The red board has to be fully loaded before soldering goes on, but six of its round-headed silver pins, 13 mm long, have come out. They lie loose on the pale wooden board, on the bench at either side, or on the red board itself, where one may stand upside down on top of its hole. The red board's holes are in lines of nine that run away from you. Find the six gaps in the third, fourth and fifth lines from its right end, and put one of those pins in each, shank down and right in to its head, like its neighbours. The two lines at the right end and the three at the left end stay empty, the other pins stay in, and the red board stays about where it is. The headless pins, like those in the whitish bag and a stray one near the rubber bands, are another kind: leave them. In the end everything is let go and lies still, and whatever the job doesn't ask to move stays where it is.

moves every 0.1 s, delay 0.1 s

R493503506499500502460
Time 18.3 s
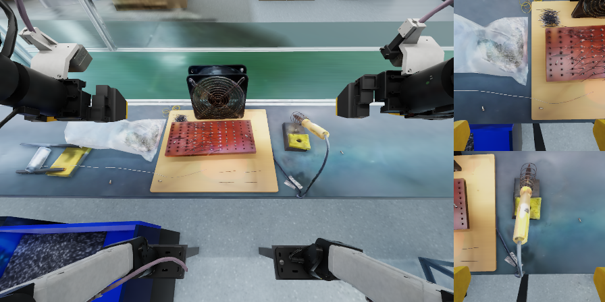C561 R573563309502587549600500498094 L434565310501588547600500499094

R487506512497501503460
R474513522494501506460
R465517529493501507463
R453523532491501507475
R444527534490502506493
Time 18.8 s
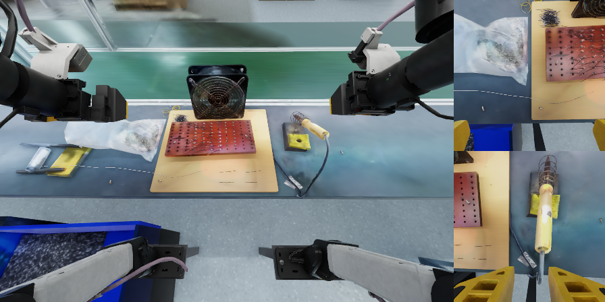C561 R561571316493592538600506502018 L434565310501588547600500499094

R437532531489503505500
R435535528488504503500
R435536521489504501500
R434536518491504500500
R434537515492504498500
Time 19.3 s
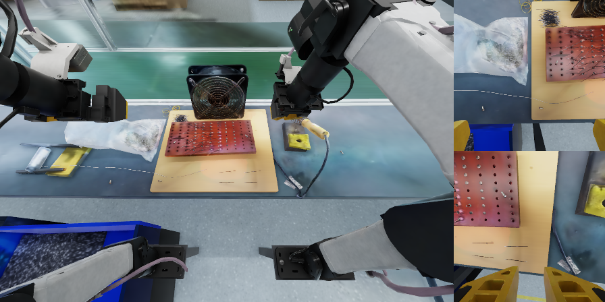C561 R535587324489598518599510506018 L434565310501588547600500499094

R434538514493504497500
R438543513494504496500
R443548513495503496500
R456545513497503496500
R467542513498503497500
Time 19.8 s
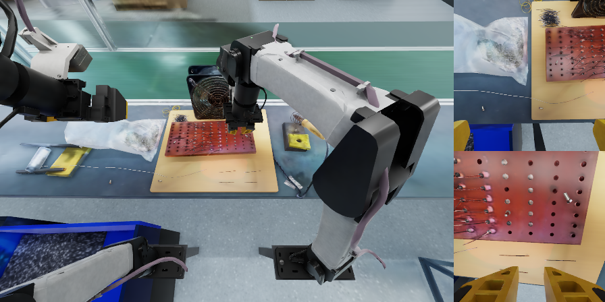C561 R507609326495600503600505507018 L434565310501588547600500499094

R480531513500504498500
R487523513501503498500
R491513511503502499500
R492507511504502499500
R494503508503501499500
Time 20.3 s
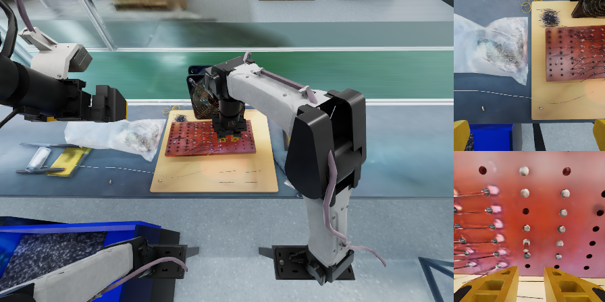C561 R502619329497600501600503505018 L434565310501588547600500499094

R495503506
R495502507
R495501506
R496501506
R496501506
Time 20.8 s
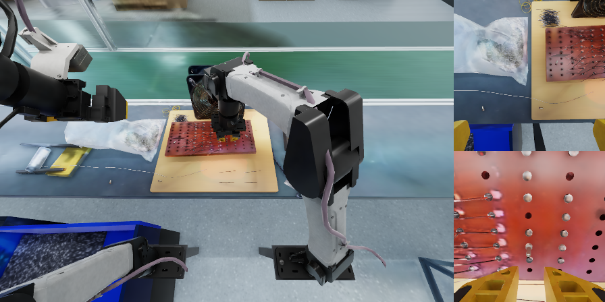C561 R502619329497600501600503505018 L434565310501588547600500499094

R497501504
R498500503
R499500502
R499500502
hold
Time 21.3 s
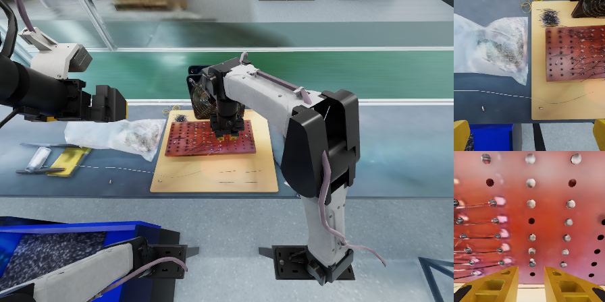C561 R501620330498600502600502505018 L434565310501588547600500499094

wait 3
R500505500
R500511501498500499500
R501512499497500498500
R502512498497500498500
R502507498
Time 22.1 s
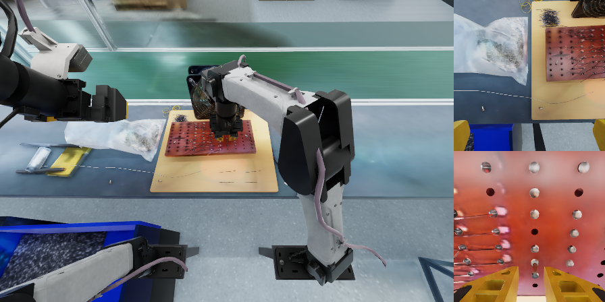C561 R501623331499600501600501505018 L434565310501588547600500499094

R502503498
R502503498
R503504496498500499500
R504504496
R503504496
R503504496
R503504496
R503504496
R503504496
R503503496
R503503496
R502503497
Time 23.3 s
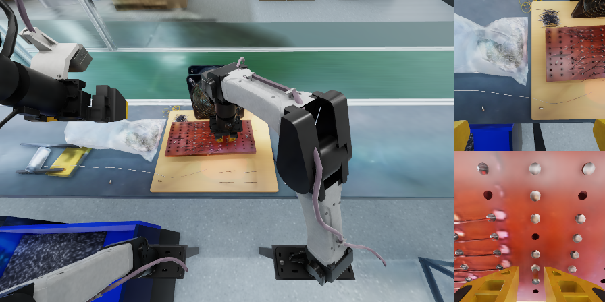C561 R500624331499600502600501505018 L434565310501588547600500499094

R502502498
hold
hold
hold
hold
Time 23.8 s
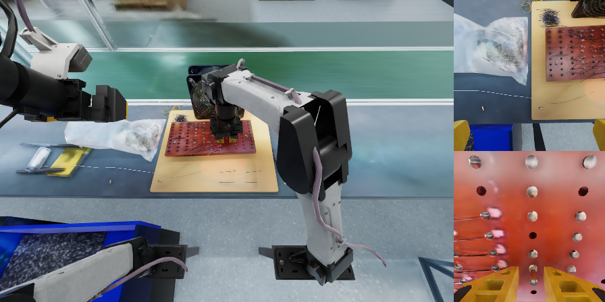C561 R501624331499600501600501505018 L434565310501588547600500499094

R500499501500500500482
R500499501500500500482
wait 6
R499499501
R499499501
hold
hold
hold
hold
R500488502503500501498
R500476503506499503498
R501463505511498505498
R503451507516497506498
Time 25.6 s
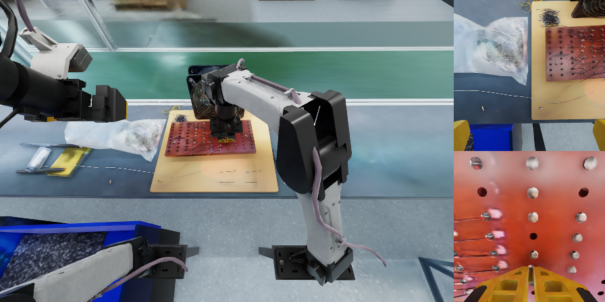C561 R501624331499600501600501505002 L434565310501588547600500499094

R506448509522495507498
R510454510525494507498
R517471505525493504498
R522485501524493502498
R528491497523494500498
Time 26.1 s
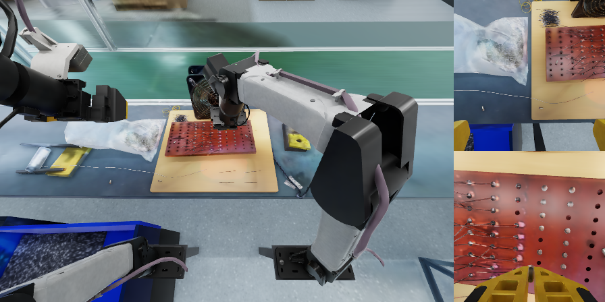C561 R500611336486594530599510514002 L434565310501588547600500499094

R530491494524495499498
R532490491524496499498
R533491487525497498498
R535501482522498497498
R536512478520499496498
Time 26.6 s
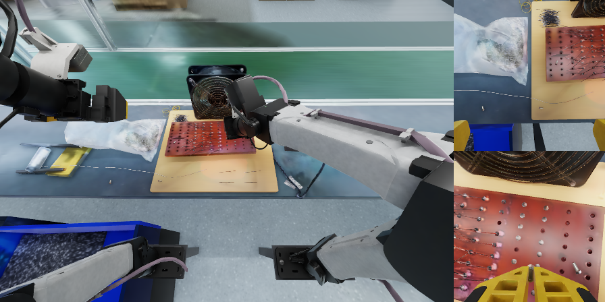C561 R510611334479576562597507524002 L434565310501588547600500499094

R533521477515500496498
R529526477511500496498
R522522483508500497498
R517516488506501498498
R512508493504501499498
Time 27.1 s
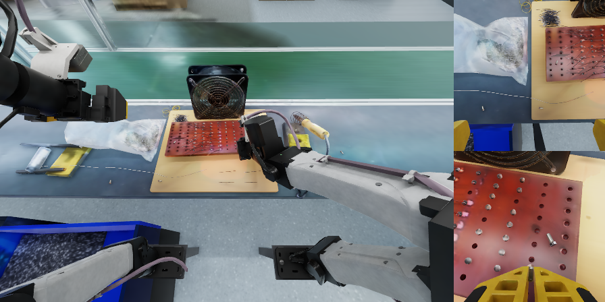C561 R517621328479567571596502527002 L434565310501588547600500499094

R509506496503501500498
R508505497
R507507496
R507509495
R507508495
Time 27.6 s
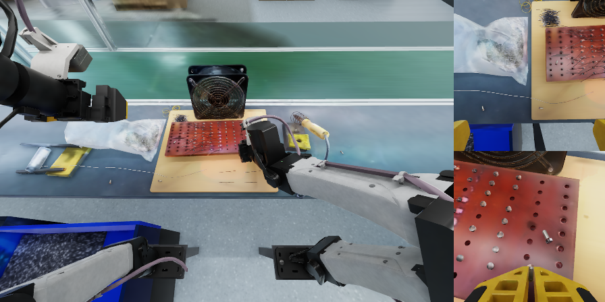C561 R518622328479564574596501527002 L434565310501588547600500499094

R507507495
R507506495
R507505495
R507505495
R506504495
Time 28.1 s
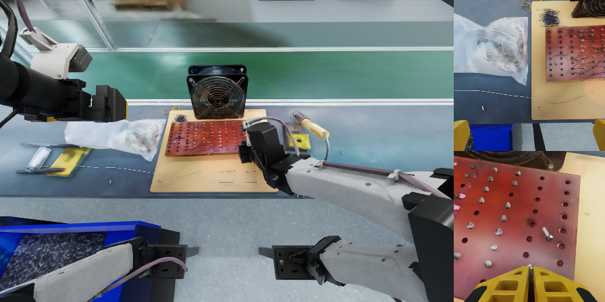C561 R518623328479564574596501527002 L434565310501588547600500499094

R506504495
R505502497
R504499499
R503499499
R502499498
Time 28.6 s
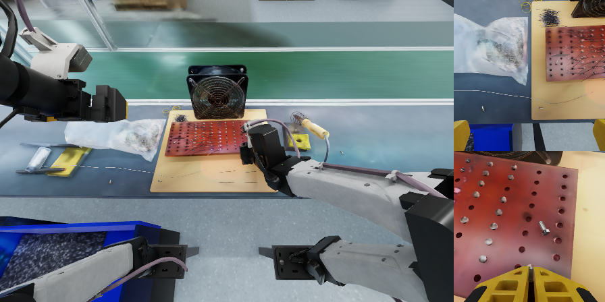C561 R520624327479564574597501526002 L434565310501588547600500499094

R501499499
hold
hold
R500499500500501500514
R500499500500501500512
R500499500500500500507
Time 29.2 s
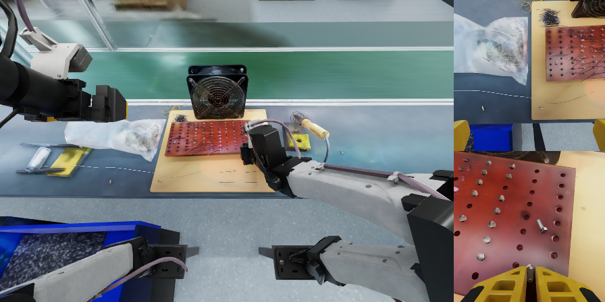C561 R520624327480564574597501525013 L434565310501588547600500499094

hold
hold
hold
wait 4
R496487505503500502500
R494475509506500504500
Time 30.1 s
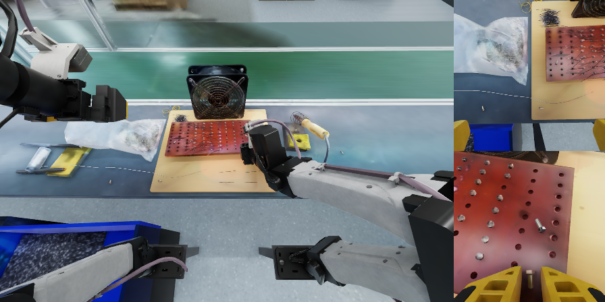C561 R520624327480565574597500525013 L434565310501588547600500499094

R488457519509499506500
R482443529510498507500
R478441536506498505504
R479447536500497502500
R482465531491496499500
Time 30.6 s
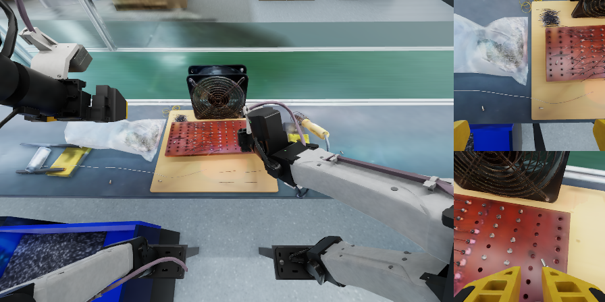C561 R516607335478561577597502526016 L434565310501588547600500499094

R485483526483496496500
R487498520478496494500
R488501518477496495500
R490504515476496495500
R492508511475497496500
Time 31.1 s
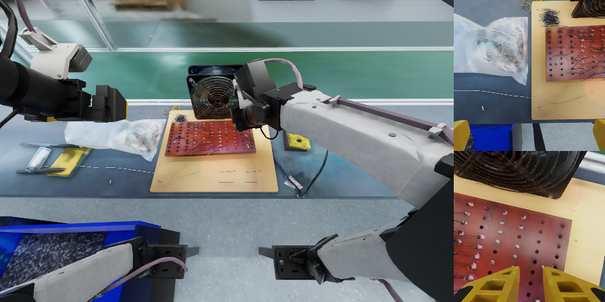C561 R514605339486586549596499528016 L434565310501588547600500499094

R497518499471498495500
R502527489467498493500
R506534481468499493500
R507536479470500494500
R505532483478500496500
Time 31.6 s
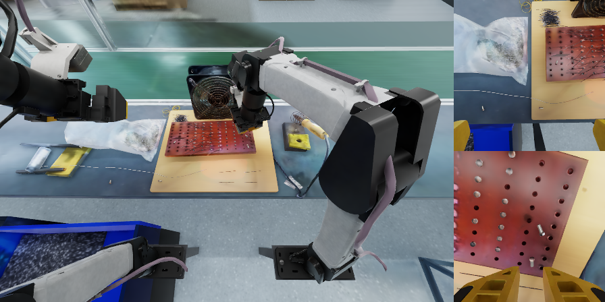C561 R519614330501600503596498529016 L434565310501588547600500499094

R501528491485500498500
R498519499492500500500
R496514502496500501500
R496510505
R496508505
